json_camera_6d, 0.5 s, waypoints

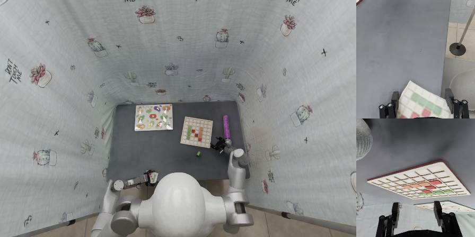R 256 161 1229, -39 -21 90, -71 69 -14, 52. L -165 405 1220, 79 -2 61, 29 89 -35, 71. Camera 1294, -1 -37 -93
{"right": {"position": [0.256, 0.161, 1.229], "rotation": [0.587, 0.691, 0.421, -0.709, 0.690, -0.144], "gripper": 0.052}, "left": {"position": [-0.165, 0.405, 1.220], "rotation": [0.537, -0.453, -0.712, 0.289, 0.891, -0.349], "gripper": 0.071}}

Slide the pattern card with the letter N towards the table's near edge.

{"right": {"position": [0.256, 0.161, 1.229], "rotation": [0.592, 0.686, 0.424, -0.701, 0.697, -0.150], "gripper": 0.052}, "left": {"position": [-0.181, 0.411, 1.222], "rotation": [0.543, -0.460, -0.702, 0.291, 0.888, -0.357], "gripper": 0.071}}
